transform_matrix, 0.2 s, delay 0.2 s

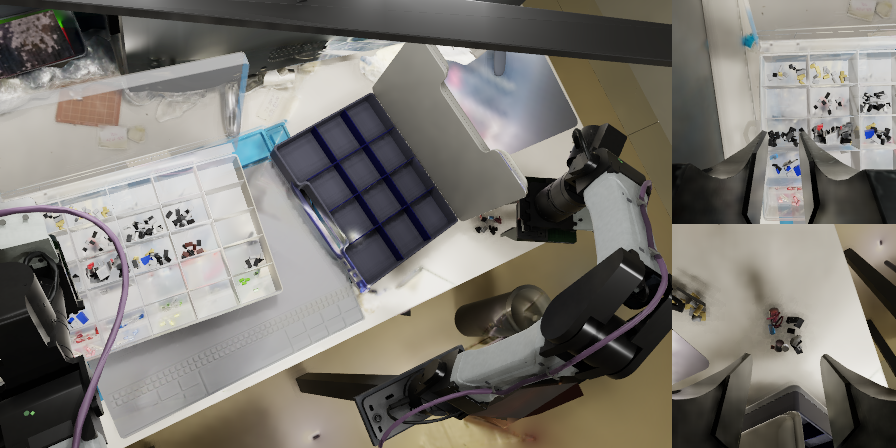R 205 -494 61, -10 -18 -98, -88 47 0, 56. L 374 219 164, 78 -7 -62, -9 -100 0, 25. Camera 209 135 936, 10 -35 -93, -39 -88 28
right matrix: -0.459 -0.883 -0.097 0.205 -0.865 0.469 -0.176 -0.494 0.201 0.003 -0.980 0.061; gripper: 0.056
left matrix: 0.618 -0.093 0.780 0.374 -0.061 -0.996 -0.070 0.219 0.784 -0.004 -0.621 0.164; gripper: 0.025

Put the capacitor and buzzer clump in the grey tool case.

right gripper: 0.057
left matrix: 0.665 -0.073 0.743 0.394 -0.055 -0.997 -0.048 0.239 0.745 -0.009 -0.667 0.130; gripper: 0.028
